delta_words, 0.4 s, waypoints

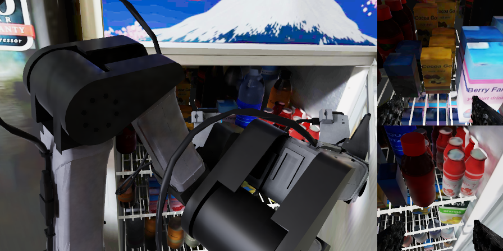R 287 413 547, 0 44 90, 100 1 -1, 60. L 46 430 581, -17 26 95, 99 3 17, 59. Camera 529, 5 55 83, 100 -8 0

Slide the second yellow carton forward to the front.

R right 0 open 1 L left 26 up 12 away 36 tipaway 2 close 8
